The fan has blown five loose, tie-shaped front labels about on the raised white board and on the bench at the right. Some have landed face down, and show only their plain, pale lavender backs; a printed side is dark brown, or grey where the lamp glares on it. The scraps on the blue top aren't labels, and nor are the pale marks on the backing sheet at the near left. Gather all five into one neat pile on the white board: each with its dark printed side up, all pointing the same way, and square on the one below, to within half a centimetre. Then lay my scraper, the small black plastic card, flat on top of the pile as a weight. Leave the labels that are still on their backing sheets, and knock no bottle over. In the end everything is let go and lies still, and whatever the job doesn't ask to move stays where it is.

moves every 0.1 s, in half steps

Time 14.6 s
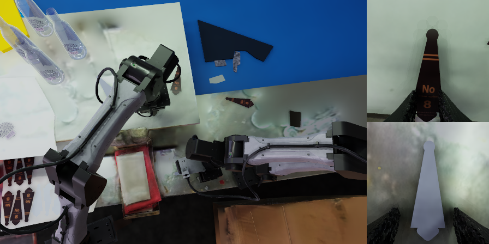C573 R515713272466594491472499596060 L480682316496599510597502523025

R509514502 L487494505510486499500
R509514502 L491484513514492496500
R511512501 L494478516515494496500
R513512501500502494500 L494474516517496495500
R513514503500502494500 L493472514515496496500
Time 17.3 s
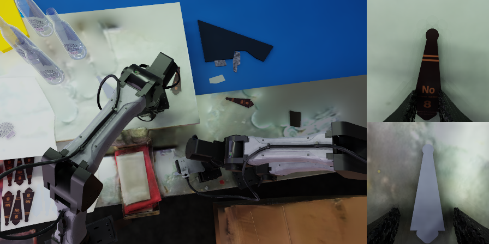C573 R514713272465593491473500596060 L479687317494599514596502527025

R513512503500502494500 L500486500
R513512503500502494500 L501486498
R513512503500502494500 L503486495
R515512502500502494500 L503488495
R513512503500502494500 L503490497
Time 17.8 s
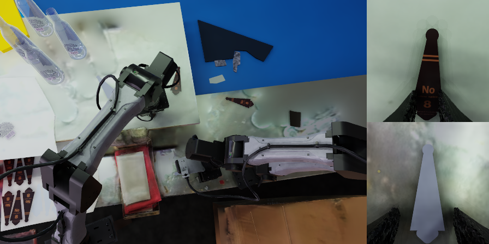C573 R514713272465593491473500596060 L479686317494599516596501527025

R515514502500502494500 L503496497
R513512503500502494500
R515512502500502494500 L504502499
R513512503500502494500 L504502499
R513512503500502494500 L504502499
R515514502500502494500 L504502499
R515512502500502494500
R515512502500502494500
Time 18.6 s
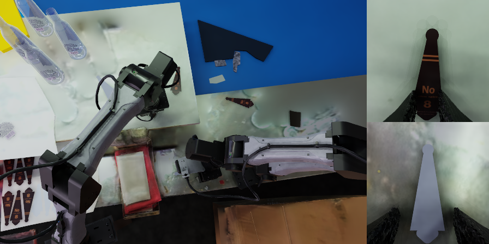C573 R514713272465593491473500596060 L479686317495599515596501527025

R513512503500502494500
R513512503500502494500
R515512502500502494500
R515512502500502494495 L501500502500500500518
R515514502500502494495 L500500500500500500518
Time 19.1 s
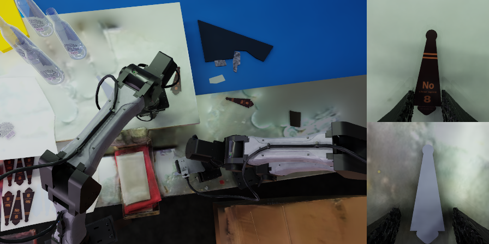C573 R514713272465593491473500596057 L479686317495599515596500527037

R515512502500502494492 L501500502500500500511
R515512502500502492492
R515512502502502491492
R517512502502502491492
R517512502502502491492
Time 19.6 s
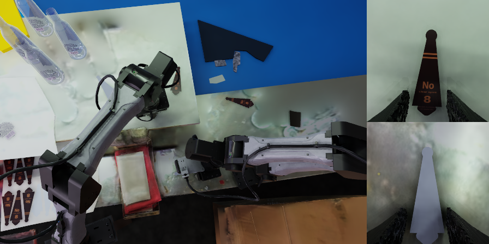C573 R514713272464593490473500596043 L479686317495599515596500527042

R517512502502502491492
R519512503502500491492
R519512503502500491492
R519512503502500491492
R519512503502500491492
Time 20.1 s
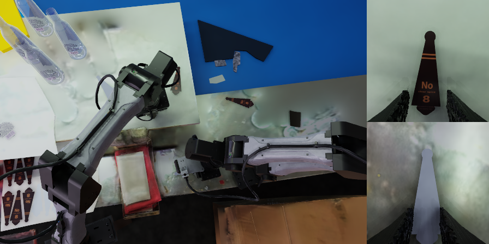C573 R513713272463593490474500596029 L480685317496599516596500527042

R519512503502500491492 L499504498
R518512504502500491492 L499504498
R518512504504500491492 L499504498
R518512504504500491495 L499504498
R518510504502500491495 L499504498
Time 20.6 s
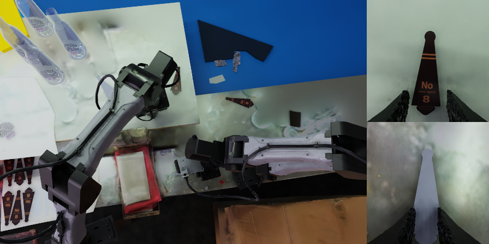C573 R513713272463593490473500596026 L480685317496599516596500527042

R518496504502500491506 L499492498
R518482504504500491500 L499480498
R518462504504500491500 L499458498
R518440504502500491500 L496448493
R495410512492514502500 L509460512499494488500
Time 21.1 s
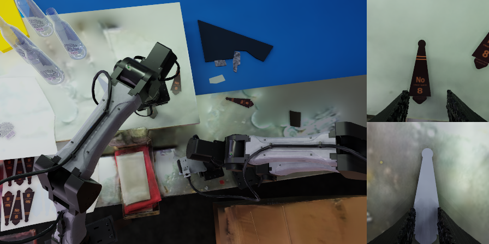C573 R517711272470595491474501597026 L481675320500597522596494527042

R468388521486530516500 L523484533500486475500
R444370538473554530500 L543504569505478449508
R436364546460570537500 L558510603512470429508
R432360555450580546500 L565494630520468412509
R426356559446580553500 L572480642527472400505
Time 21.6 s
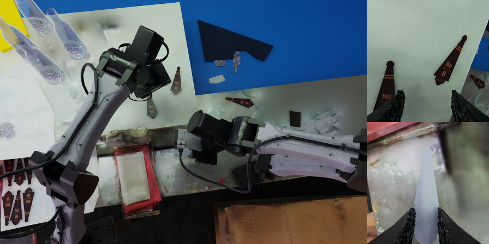C573 R510693283454589494514514598026 L487672333527591531583462540053

R429352568443578560500 L570452641532482392507
R425344577445578568500 L562428635537490389505
R425334592447576576500 L544390614545502389508
R427324602451572581500 L529364596550510390505
R437316616452568587500 L506346556554524397507
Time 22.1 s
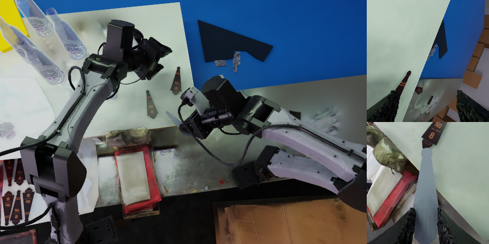C573 R503678302430571502555552565026 L491670354569557545541418541064

R448312625456564592500 L490322525561532403505
R462314632457558596500 L476324488564540419506
R474316637459554597500 L471330460565542433500
R488326635462544599500 L476352446560540453500
R500336632464538600500 L483376442552534468500
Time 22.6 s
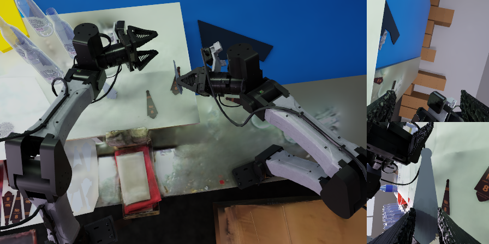C573 R501659331411538525542590515026 L485655355590513541506402519070

R498362604472526592500 L492402453542526481500
R491382575480514582500 L496422462532516488500
R472394536496502563500 L497440472525510493500
R463400516508498547500 L494450479522506496500
R471408499517496533500 L493456481520504497500
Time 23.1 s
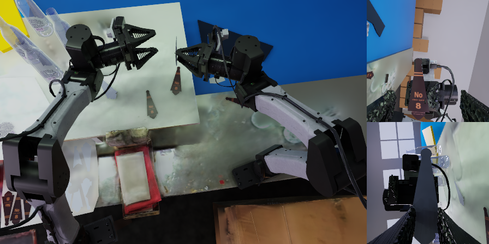C573 R499652344407513534510599490026 L485649352594505534501401510070

R480420495519496524500 L494456483518502497500
R491432498519498518500 L493460487516502498500
R496442501520498513500 L494470493512500499500
R498446501520498511500 L495488497508500498500
R498448499519498509500
